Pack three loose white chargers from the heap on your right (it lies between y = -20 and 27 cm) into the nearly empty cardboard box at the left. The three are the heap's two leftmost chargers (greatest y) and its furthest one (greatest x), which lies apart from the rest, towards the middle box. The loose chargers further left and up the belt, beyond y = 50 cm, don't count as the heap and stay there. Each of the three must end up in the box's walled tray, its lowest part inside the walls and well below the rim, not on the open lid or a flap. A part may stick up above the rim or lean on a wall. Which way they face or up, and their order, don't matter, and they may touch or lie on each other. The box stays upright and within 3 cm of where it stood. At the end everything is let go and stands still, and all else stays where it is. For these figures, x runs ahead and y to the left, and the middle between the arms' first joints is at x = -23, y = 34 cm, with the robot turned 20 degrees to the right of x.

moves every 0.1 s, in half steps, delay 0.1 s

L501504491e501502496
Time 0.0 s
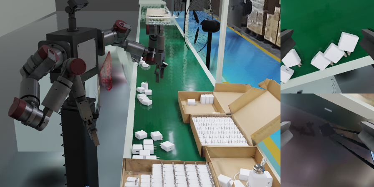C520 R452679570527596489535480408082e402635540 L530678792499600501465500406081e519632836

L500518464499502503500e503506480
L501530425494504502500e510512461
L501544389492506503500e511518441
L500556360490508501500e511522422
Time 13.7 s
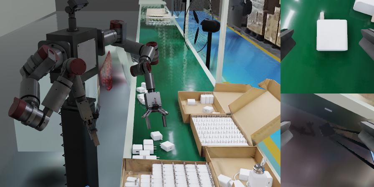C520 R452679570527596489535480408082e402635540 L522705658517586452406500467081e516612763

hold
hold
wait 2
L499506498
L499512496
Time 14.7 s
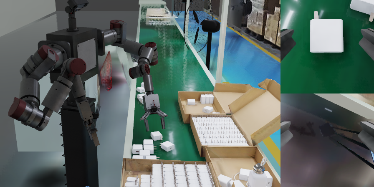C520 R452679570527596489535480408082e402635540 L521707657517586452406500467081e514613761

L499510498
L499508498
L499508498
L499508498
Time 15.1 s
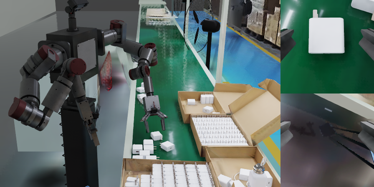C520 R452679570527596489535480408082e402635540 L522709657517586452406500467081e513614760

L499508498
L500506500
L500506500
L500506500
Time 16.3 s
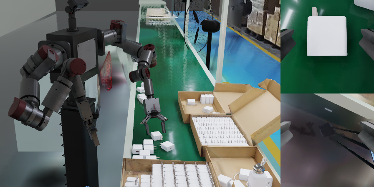C520 R452679570527596489535480408082e402635540 L522712656517586452406500467081e512616759

L500504500502498499460
L500502500502498499460
L498500501500500500460
L500500500500500500460
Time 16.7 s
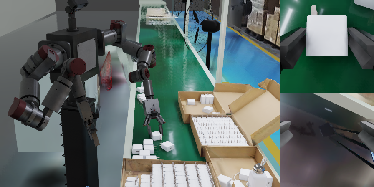C520 R452679570527596489535480408082e402635540 L522713656517587453406500466050e511617758

L500500500500500500460
L500500500500500500460
L500500500500500500460
hold
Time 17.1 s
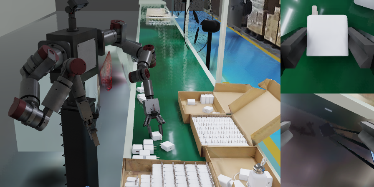C520 R452679570527596489535480408082e402635540 L522713656517587453406500466050e512615759

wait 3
L501472502
L503444501
L516412509499490498490
L524392519499480498490
L519430510499488498490
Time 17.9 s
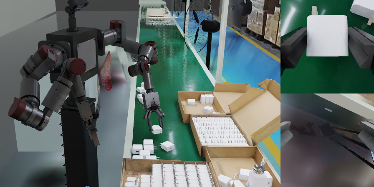C520 R452679570527596489535480408082e402635540 L523698659520587455409500459050e514610760

L509474501
hold
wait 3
L519498510498496501490e508506512
L569492539497484503490e528518543
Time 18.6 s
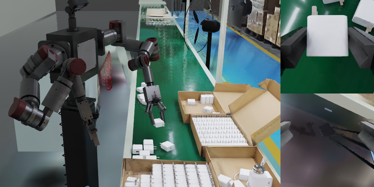C520 R452679570527596489535480408082e402635540 L525694659521586454409500458050e516606763

L633484585498470505490e548534583
L689482639498456505490e556546618
L718484693499446504490e551550645
L722488736503442501490e538546656
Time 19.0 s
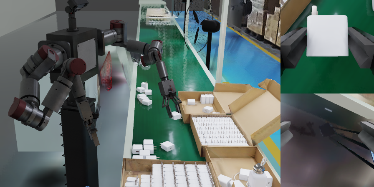C520 R452679570527596489535480408082e402635540 L560689685531586460425497434050e525613783

L699488752504444499490e521538650
L649488725505452496490e506528625
L589492651505470496490e500514578
L533498563502488499490e499506532
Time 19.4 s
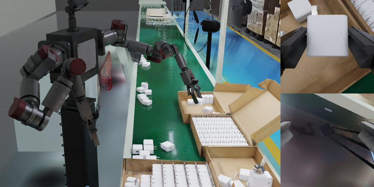C520 R452679570527596489535480408082e402635540 L590687725543586474448500414050e529619806

L507500514
hold
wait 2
L501530497e496514499
L504596499e486542496
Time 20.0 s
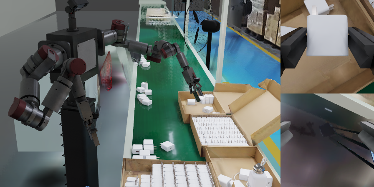C520 R452679570527596489535480408082e402635540 L593688729544586475451500413050e528622809

L498646501e477562495
L489628506e478554497
L491564503e489526498
L496516501
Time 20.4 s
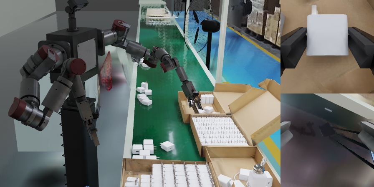C520 R452679570527596489535480408082e402635540 L592710729544587476451500413050e525629808

hold
hold
hold
L500500500500500500515
L500500500500500500515
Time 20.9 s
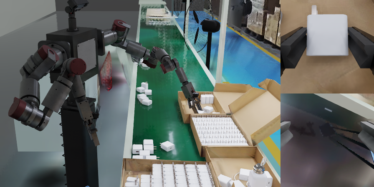C520 R452679570527596489535480408082e402635540 L592711729544587476451500413050e525630808

L500500500500500500513
hold
hold
hold
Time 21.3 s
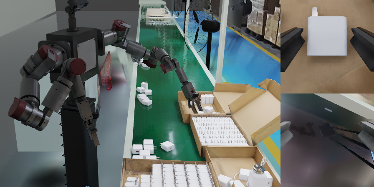C520 R452679570527596489535480408082e402635540 L592711729544587476451500413062e525629809

hold
L500472500500500500506
L500444500500500500506
L504412499499500498518
L504394499499500498516
L504390499500500500510
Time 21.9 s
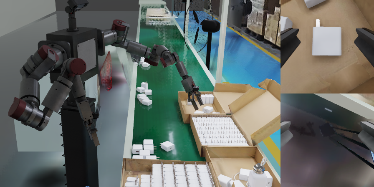C520 R452679570527596489535480408082e402635540 L592695729544587476451500413079e527624809

L504394499
L503436497
L504478499
hold
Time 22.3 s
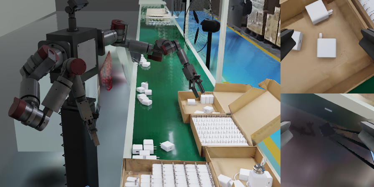C520 R452679570527596489535480408082e403635540 L593681729544586475451500413080e529617808

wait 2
R508500506502500499500e503502501
R529500522508498497500e512508509
R557498542517494494500e522518515
R585496561525492491500e532526525
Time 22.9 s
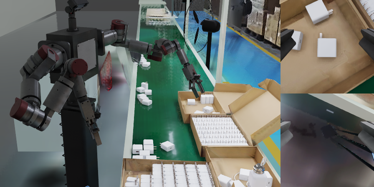C520 R458679574528596496537485408082e406637542 L593681729544586475451500413080e529617809

R606498573528494490500e544532535
R626496581531492487500e553534543
R639498587531490485500e558536552
R643506588528492488500e564534560
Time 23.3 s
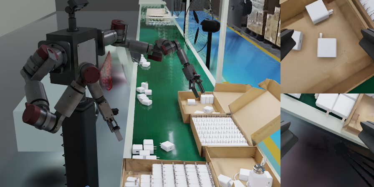C520 R483678590537591518542501409082e415643550 L593681729544586475451500413080e529617809

R645514587524492490500e568530567
R640524586519490489500e566526574
R630538586514490491500e563522577
R616550584507490495500e560514581
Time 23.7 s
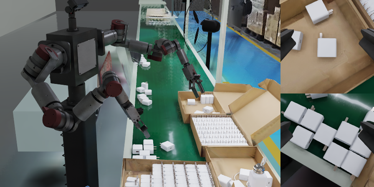C520 R512684606542585532548510413082e428648564 L593681729544586475451500413080e529617809

R601558581501488496500e558508579
R585562578496486495500e548504576
R566564572493486498500e542502572
R550560563491486499500e536498566
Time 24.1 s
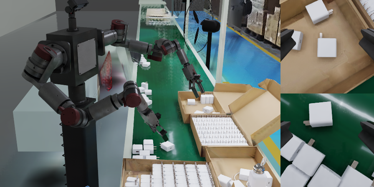C520 R530697621540585534556506418082e437649579 L593681729544586475451500413080e529617809

R536550553489488500500e527496552
R523538541491490499500e520496538
R513520525496494499500e510498524
R503508509e503500509
